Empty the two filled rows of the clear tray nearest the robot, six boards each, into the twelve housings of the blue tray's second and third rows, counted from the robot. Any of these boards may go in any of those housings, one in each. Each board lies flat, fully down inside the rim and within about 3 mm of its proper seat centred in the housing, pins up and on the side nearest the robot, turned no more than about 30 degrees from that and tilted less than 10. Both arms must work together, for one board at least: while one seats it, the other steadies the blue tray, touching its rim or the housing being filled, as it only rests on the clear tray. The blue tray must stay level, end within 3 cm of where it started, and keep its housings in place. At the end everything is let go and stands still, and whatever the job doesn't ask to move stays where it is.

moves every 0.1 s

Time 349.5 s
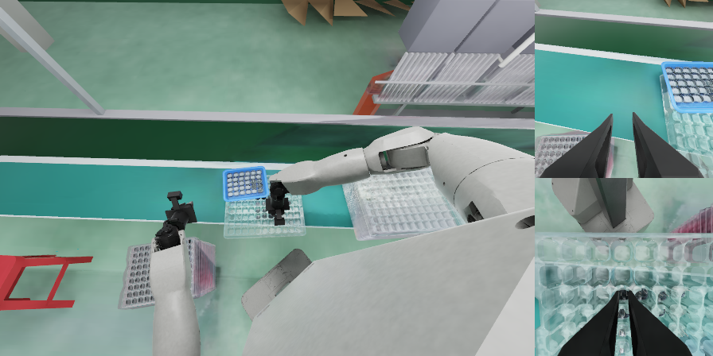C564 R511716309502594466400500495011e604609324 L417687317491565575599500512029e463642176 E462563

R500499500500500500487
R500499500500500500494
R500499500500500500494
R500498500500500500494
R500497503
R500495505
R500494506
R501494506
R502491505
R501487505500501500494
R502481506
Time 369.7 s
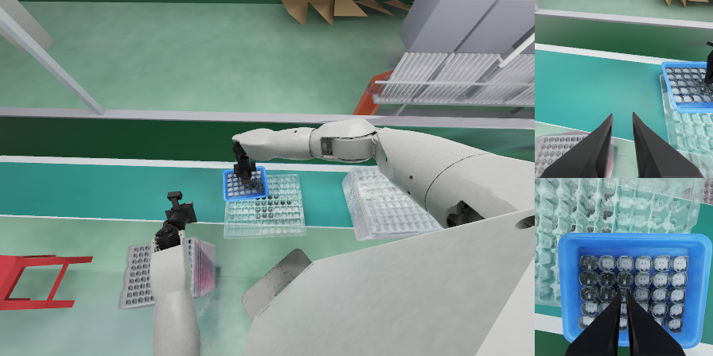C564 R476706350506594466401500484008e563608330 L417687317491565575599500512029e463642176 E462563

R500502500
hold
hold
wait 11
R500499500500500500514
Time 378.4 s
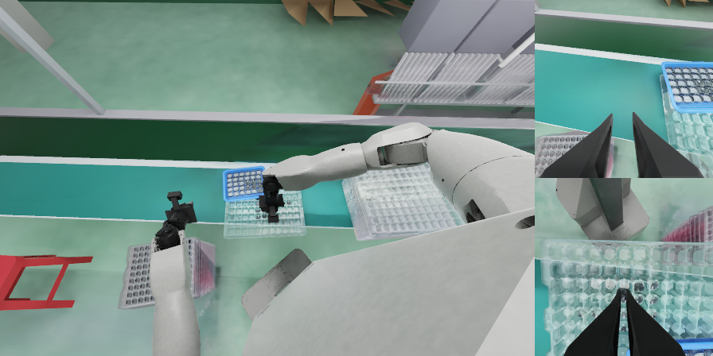C564 R505704310504594465400501493008e601608327 L417687317491565575599500512029e463642176 E462563

R480462519501496501493
R472473526500496502493
R469485529500496501493
R472494525
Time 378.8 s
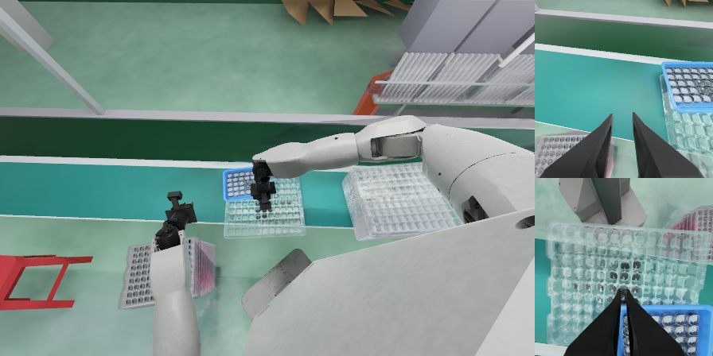C564 R497696319504594466401500488008e596606331 L417687317491565575599500512029e463642176 E462563

R473495523500498501493
R472495525500497501493
R475496524
R473495523500497500493
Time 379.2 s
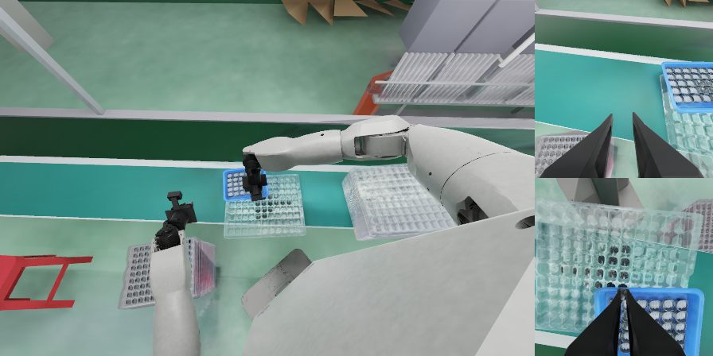C564 R487697329506594466401501485008e584607332 L417687317491565575599500512029e463642176 E462563

R471494525500496500493
R471494524500497501493
R470494523500497501493
R473495523
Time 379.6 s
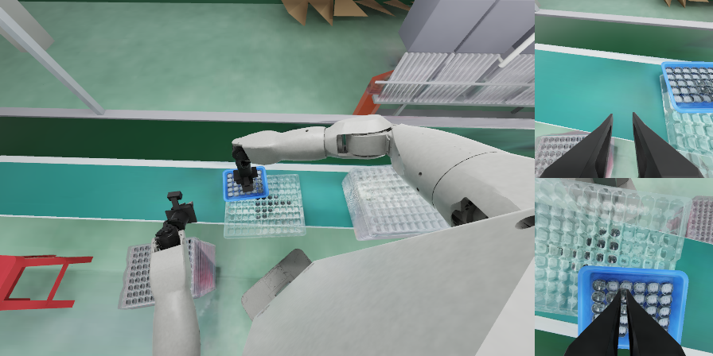C564 R478697338507594466402501480008e572607333 L417687317491565575599500512029e463642176 E462563

R475495521500498501493
R478497516
R482500512
R486501510
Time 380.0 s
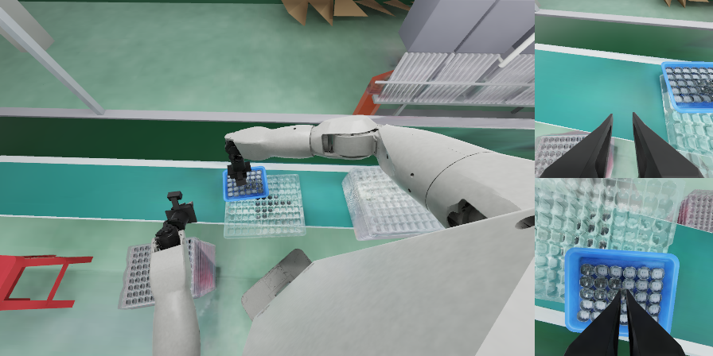C564 R471698345508594466402501479008e563606332 L417687317491565575599500512029e463642176 E462563

R489500506
R494501501
R497501499
R500503498
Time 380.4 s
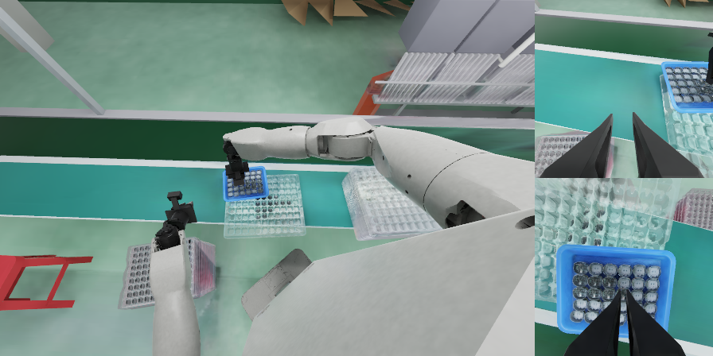C564 R469699345507594466402500479008e560607331 L417687317491565575599500512029e463642176 E462563

R500503498
R500502498
R500503497
R500503497
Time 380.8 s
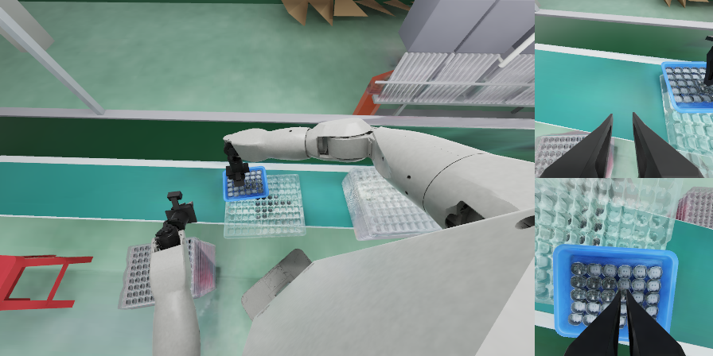C564 R469701345507594466402500480008e560607331 L417687317491565575599500512029e463642176 E462563

hold
hold
R498497500
R498497501
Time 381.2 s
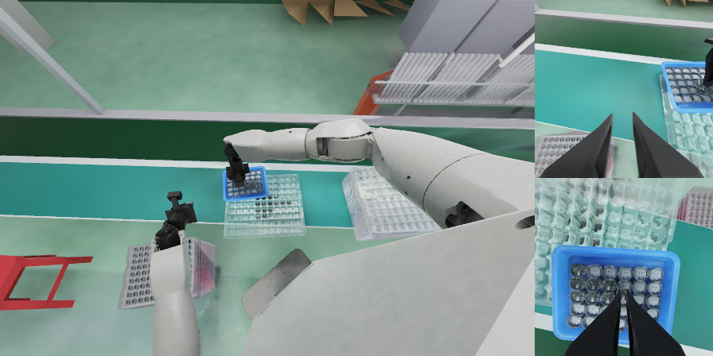C564 R469701344507594466402500479008e560608330 L417687317491565575599500512029e463642176 E462563

R498497501
R499498501
hold
R500498500
R500498500
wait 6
R500501499
R501504497
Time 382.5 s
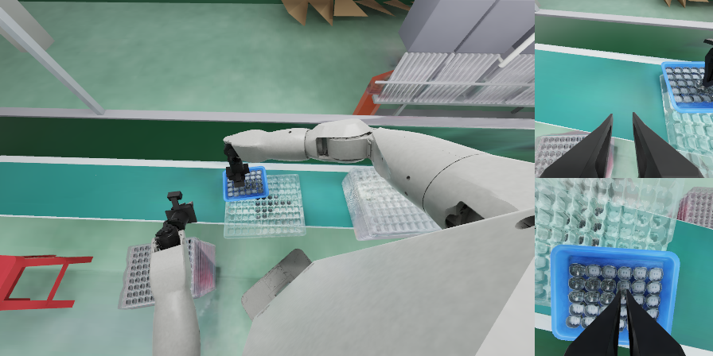C564 R469702344507594466402499479008e560608330 L417687317491565575599500512029e463642176 E462563

R500505496
R501505496
R501506495
R501505496
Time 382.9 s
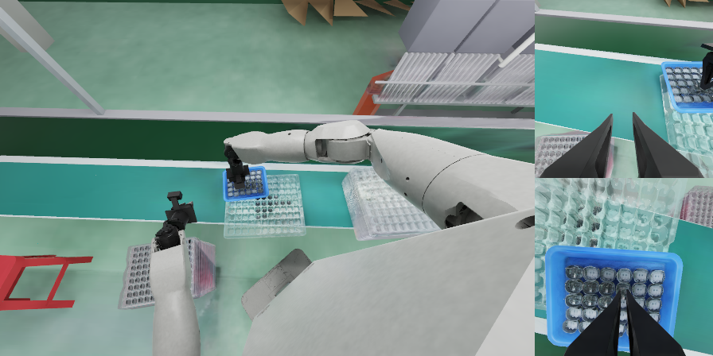C564 R469703343506594466402499479008e559609330 L417687317491565575599500512029e463642176 E462563

R500503498
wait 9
R500498500
hold
hold
R501500500
R501501499
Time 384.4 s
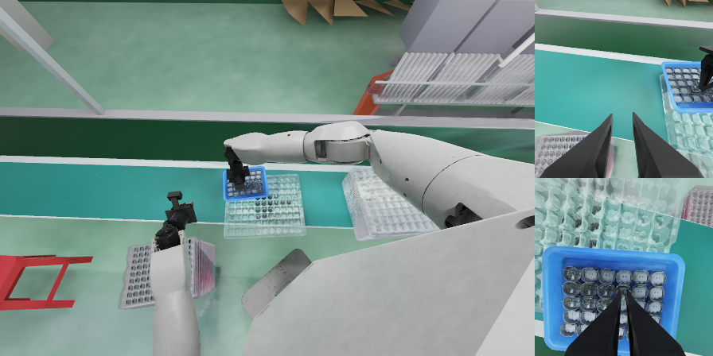C564 R469705343507594466402499479008e559609329 L417687317491565575599500512029e463642176 E462563

R501502499
R501502500
R500502500
R499502501
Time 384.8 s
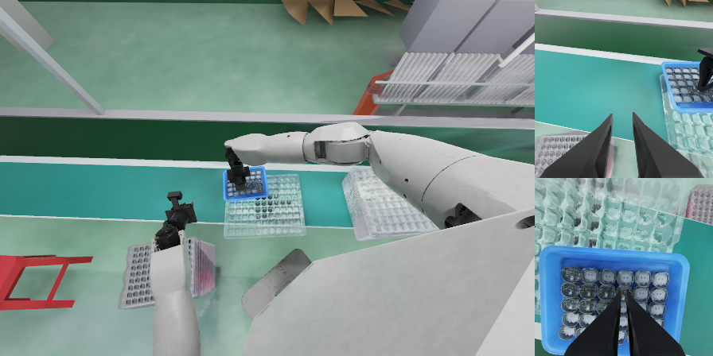C564 R469706343507594466402500479008e559609329 L417687317491565575599500512029e463642176 E462563

hold
hold
hold
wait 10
R500498500500499499514
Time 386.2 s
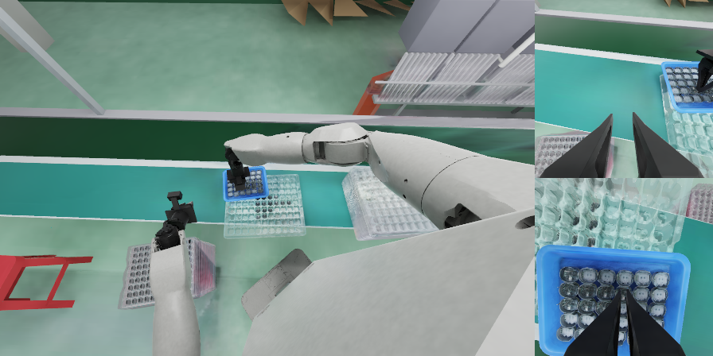C564 R469707343507594466402500479008e558610328 L417687317491565575599500512029e463642176 E462563

R500498500500499499506
R499498499
R499498499
R500498501
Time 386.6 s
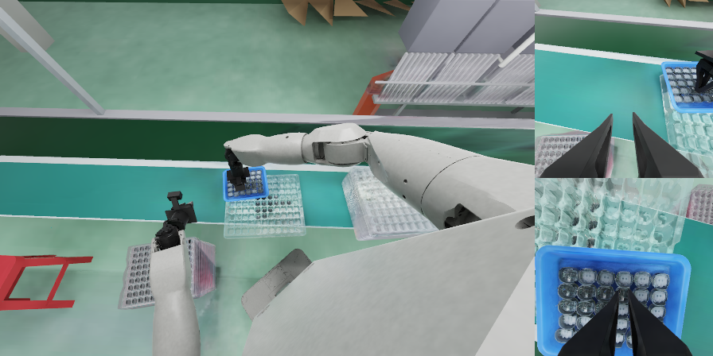C564 R469707343507594466402500479013e558610328 L417687317491565575599500512029e463642176 E462563

R500498500
hold
R500496502
R499494504501501500500
R499488504
R501483505
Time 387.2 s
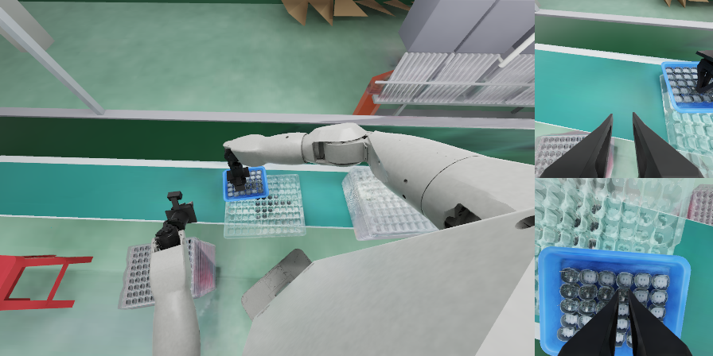C564 R469707342508594467402501478013e558610328 L417687317491565575599500512029e463642176 E462563

R512484496500503501500
R527489490500507500500
R530494490500507500500
R536501487500506499500
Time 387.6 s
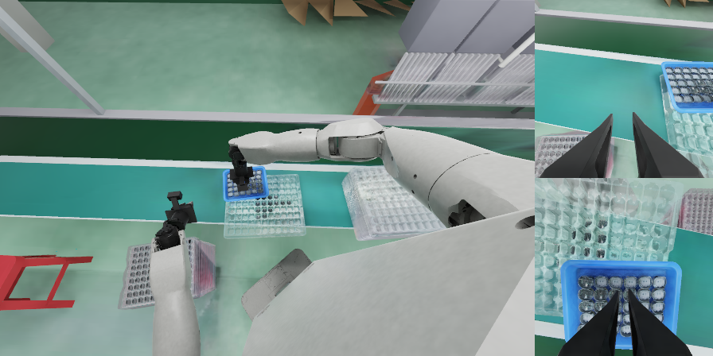C564 R475700339504594467401499485013e570608331 L417687317491565575599500512029e463642176 E462563

R537502482499506499500
R531500482499506500500
R532500484500506499500
R534500484500507499500
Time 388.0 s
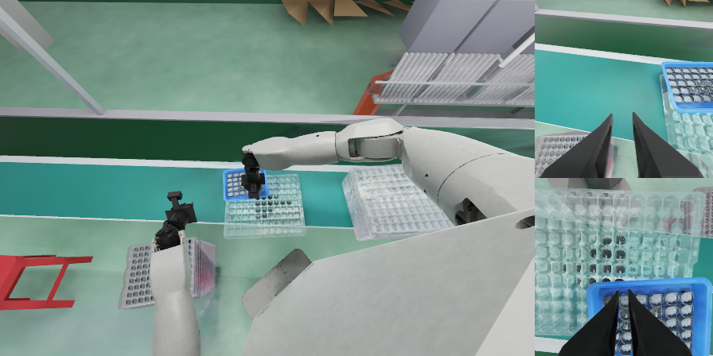C564 R487701332503594466400500493013e584608331 L417687317491565575599500512029e463642176 E462563

R531499485500506500500
R533502485500506500500
R532502485500507499500
R528502485500506499500
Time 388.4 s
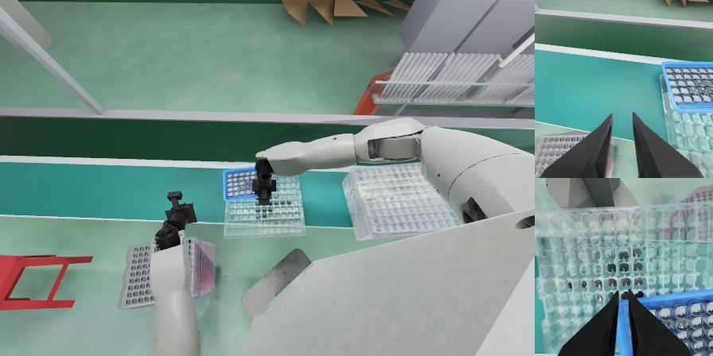C564 R498702325500594466400500501013e596607330 L417687317491565575599500512029e463642176 E462563

R521506488500506500500
R514508490500506500500
R512508492500505499500
R508505494500503500500
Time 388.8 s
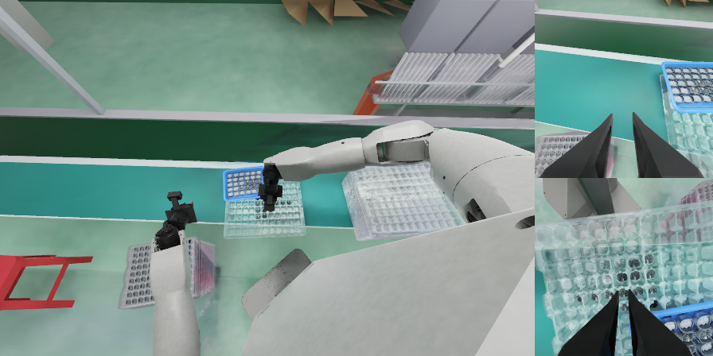C564 R503706321498594466400500508013e602607328 L417687317491565575599500512029e463642176 E462563

R505504496
R503505497
R502505498
R501505498
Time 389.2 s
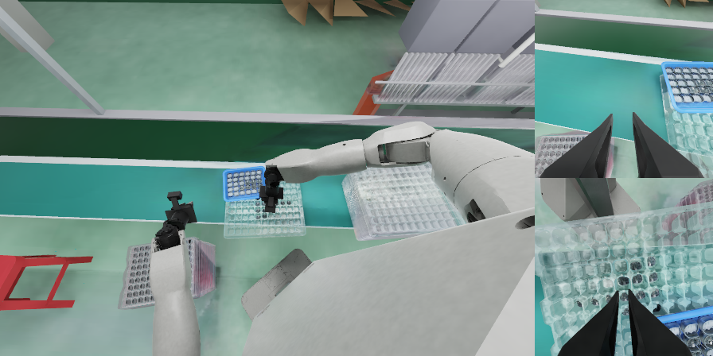C564 R504707320496594465400499509013e602607327 L417687317491565575599500512029e463642176 E462563

R501504499
R500504498
R500504498
R500503499
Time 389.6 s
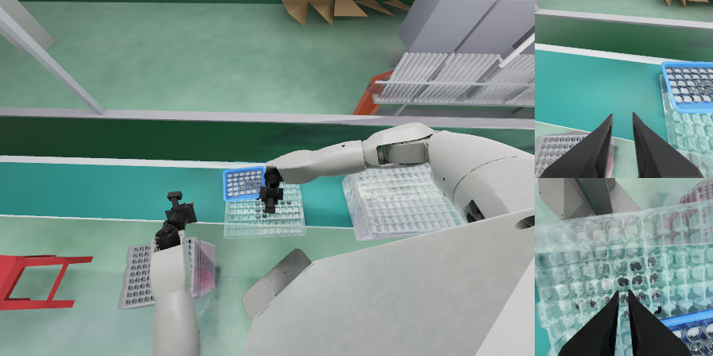C564 R504709319496594466400499509013e602608326 L417687317491565575599500512029e463642176 E462563

hold
hold
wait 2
R501505499
R501509497
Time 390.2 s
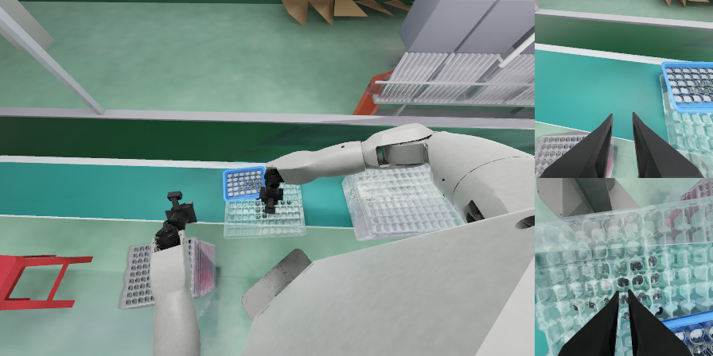C564 R504710319496594466400499510013e602609326 L417687317491565575599500512029e463642176 E462563

R502509495
R501507494
R500505496
R499502498
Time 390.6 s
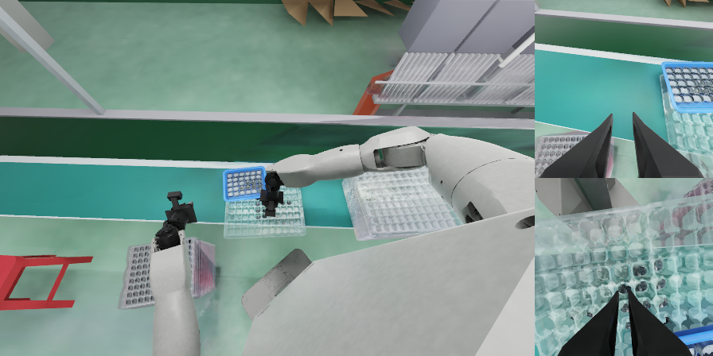C564 R504714318496594466400499510013e601610325 L417687317491565575599500512029e463642176 E462563

R500502497
R500503496
R501504496
R501504497
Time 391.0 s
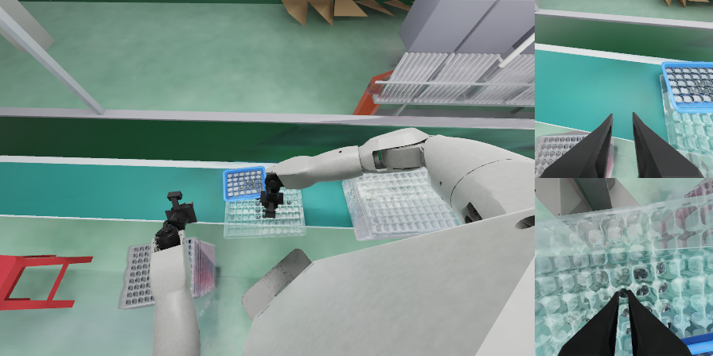C564 R504715317496594466400499510013e601611324 L417687317491565575599500512029e463642176 E462563

R500502499
hold
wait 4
R500498500500501500500
R500496501500503500500
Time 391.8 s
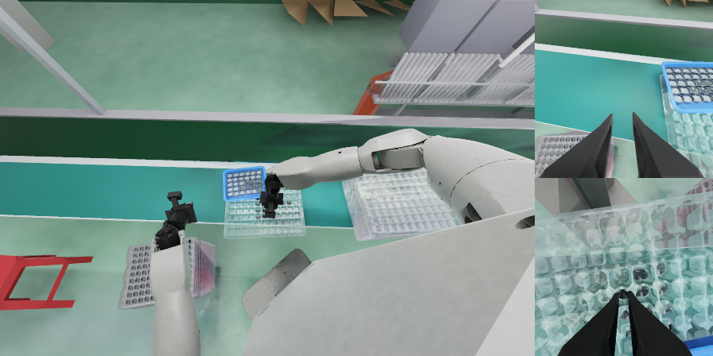C564 R504716317496594466401499510013e600611324 L417687317491565575599500512029e463642176 E462563

R501495501500503499500
R502496500500503499500
R501496499499501500487
R501496499499500500487
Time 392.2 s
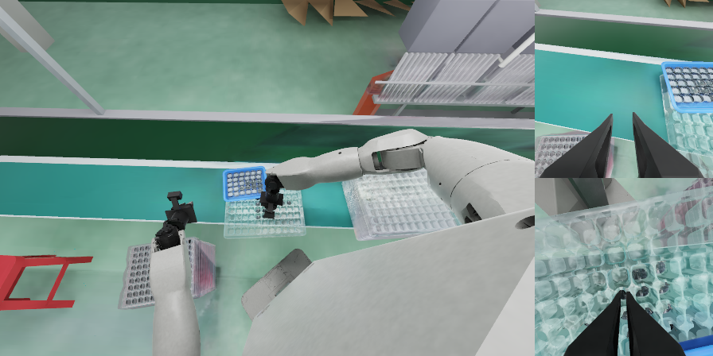C564 R504716317495594467401499513008e601611324 L417687317491565575599500512029e463642176 E462563

R501496500500500500493
R501496500500500500493
R501496500499500500493
R501497500
